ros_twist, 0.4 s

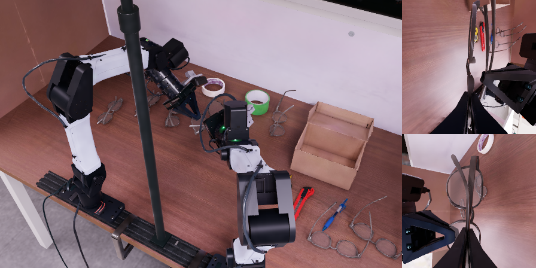R 297 14 219, 55 72 -42, -3 -49 -87, 4. L 295 62 224, 1 -73 -68, -15 -67 73, 3. Camera -430 -374 1021, 60 35 -72, 50 -87 0

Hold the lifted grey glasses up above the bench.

right_twist: {linear: {x: -0.006, y: -0.036, z: 0.028}, angular: {x: -0.24, y: -0.32, z: -0.34}}
right_gripper: {position: 0.002}
left_twist: {linear: {x: 0.019, y: -0.023, z: 0.011}, angular: {x: -0.01, y: 0.38, z: 0.27}}
left_gripper: {position: 0.000}
